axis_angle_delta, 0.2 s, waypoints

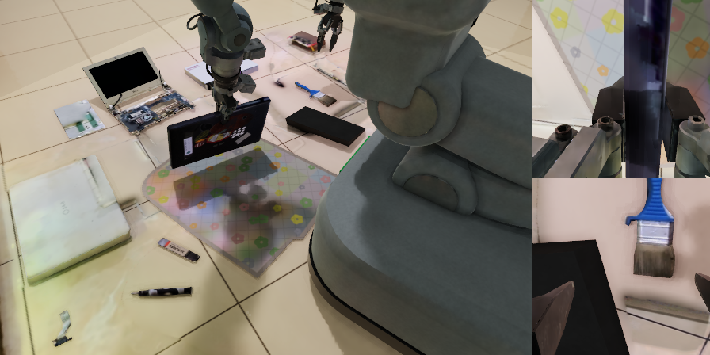R 389 -475 190, -1 31 -95, -12 -94 -30, 77. L 401 72 198, 26 -10 -96, -88 39 -28, 17. Camera -158 628 775, 41 -56 -72, -81 -59 0

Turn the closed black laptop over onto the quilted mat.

right position: 0.0 0.0 0.0; gripper: 7.8
left position: 1.1 -0.3 -0.1; rotation: -0.18 -0.26 -0.95 3.7; gripper: 0.0
